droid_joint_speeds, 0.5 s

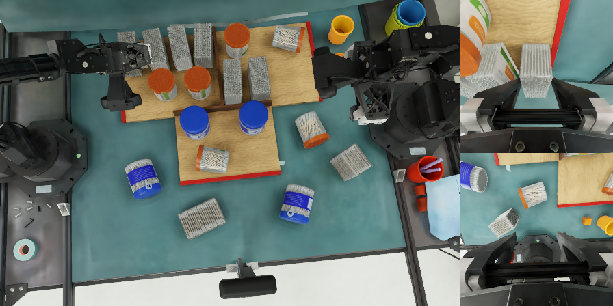R joints -2 -31 32 0 86 0, 6 -258 229, 1 7 -100, 100 -2 0, 66. L joints 30 -5 45 41 42 90, 234 241 80, 50 1 -87, -1 100 1, 51. Camera -236 12 930, 21 -1 -98, -10 -99 -1

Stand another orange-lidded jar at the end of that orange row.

[0.00, 0.00, 0.00, 0.00, 0.00, 0.00, 0.00, -0.62, -0.59, 0.27, 0.03, 0.09, -1.00, 0.00]
